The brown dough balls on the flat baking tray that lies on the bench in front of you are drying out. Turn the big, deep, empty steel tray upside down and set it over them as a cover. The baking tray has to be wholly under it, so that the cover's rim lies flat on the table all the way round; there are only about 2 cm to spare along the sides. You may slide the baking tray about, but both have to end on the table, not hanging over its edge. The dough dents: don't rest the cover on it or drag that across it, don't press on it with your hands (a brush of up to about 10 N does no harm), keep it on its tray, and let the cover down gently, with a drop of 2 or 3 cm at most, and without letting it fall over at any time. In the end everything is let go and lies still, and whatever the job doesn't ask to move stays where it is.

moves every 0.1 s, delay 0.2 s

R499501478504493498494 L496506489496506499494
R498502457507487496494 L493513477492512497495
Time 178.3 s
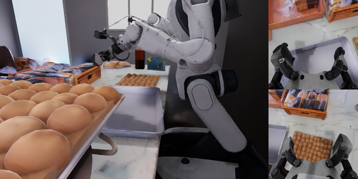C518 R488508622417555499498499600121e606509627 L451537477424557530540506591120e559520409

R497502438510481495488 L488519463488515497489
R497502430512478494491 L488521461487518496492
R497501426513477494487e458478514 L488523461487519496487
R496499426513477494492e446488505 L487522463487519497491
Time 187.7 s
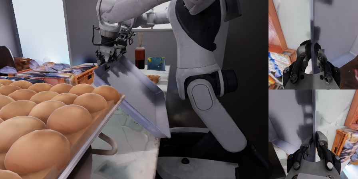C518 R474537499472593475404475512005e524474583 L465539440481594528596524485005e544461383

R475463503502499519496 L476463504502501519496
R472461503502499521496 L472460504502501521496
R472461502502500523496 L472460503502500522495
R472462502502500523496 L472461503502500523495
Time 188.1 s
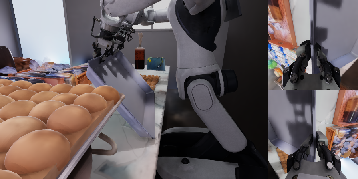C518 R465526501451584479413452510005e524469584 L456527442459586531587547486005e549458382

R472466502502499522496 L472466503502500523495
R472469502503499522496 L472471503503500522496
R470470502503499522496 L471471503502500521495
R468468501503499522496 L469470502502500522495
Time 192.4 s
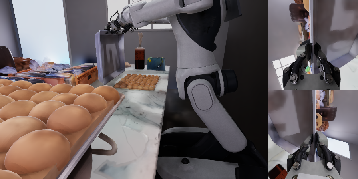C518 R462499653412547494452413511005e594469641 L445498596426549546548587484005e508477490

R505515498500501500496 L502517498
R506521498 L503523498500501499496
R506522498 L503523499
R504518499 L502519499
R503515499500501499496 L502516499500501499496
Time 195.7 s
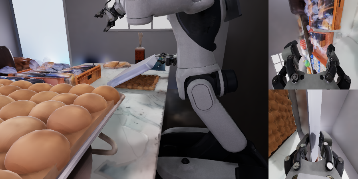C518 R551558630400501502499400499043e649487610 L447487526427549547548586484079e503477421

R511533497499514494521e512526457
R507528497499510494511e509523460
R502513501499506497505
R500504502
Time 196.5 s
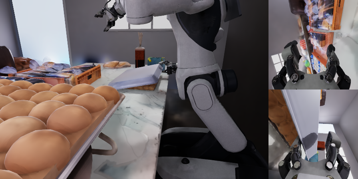C518 R557573629403512523489401502074e654498593 L447487526427549547548586484079e503476421

R501522499498499493507
R501529498498499491512
R500530499498499491508e496511496
R498525499497499485506e500499501
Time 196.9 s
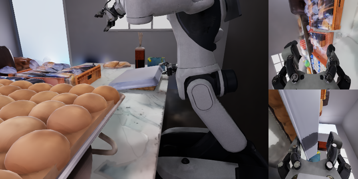C518 R557580629404519522481402504084e654499594 L447487526427549547548586484079e503476421

R496518501496500480500
R499507499496499481500
R505503496496499483500
R513501495498499489500
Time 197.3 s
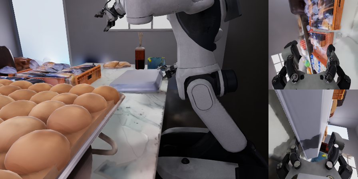C518 R556588629413544520457410510090e654497596 L447487526427549547548586484079e503476421

R519500495499499495500
R524499494
R525494494
R520482495
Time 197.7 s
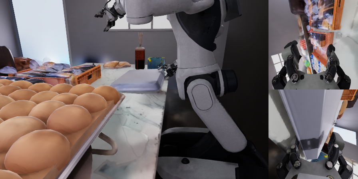C518 R562587628417553518448415512090e657489598 L447487526427549547548586484079e503476421

R516472496
R511470496e506465502
R509473497e504467503
R505486497
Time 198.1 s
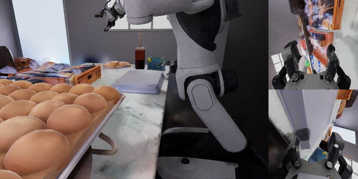C518 R568577626417553519449415512091e660480596 L447487526427549547548586484079e503476421

R504498498
R504502499
R504502499
R503502499
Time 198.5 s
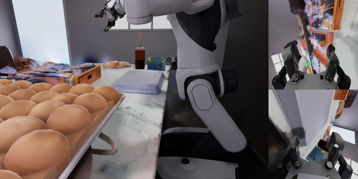C518 R568573626417553518448415512091e660473597 L447487526427549547548586484079e503476421

R503502499
R502502499
R502502499
hold
hold
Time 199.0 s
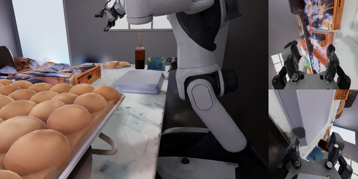C518 R569573626417553518448415512091e661473597 L447487526427549547548586484079e503476421

hold
hold
hold
hold
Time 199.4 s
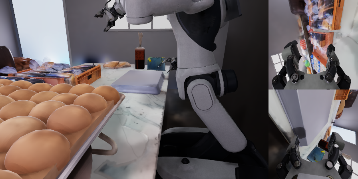C518 R569573626418554518448416512091e661473597 L447487526427549547548586484079e503476421

hold
hold
hold
hold
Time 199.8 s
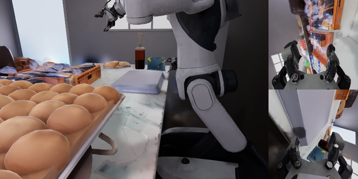C518 R569573626418554518448416512091e661473597 L447487526427549547548586484079e503476421

hold
hold
hold
hold
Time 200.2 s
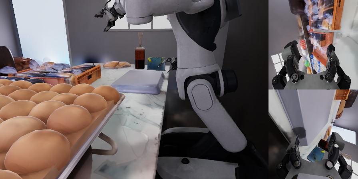C518 R569573626418554518448416512091e661473597 L447487526427549547548586484079e503476421

done
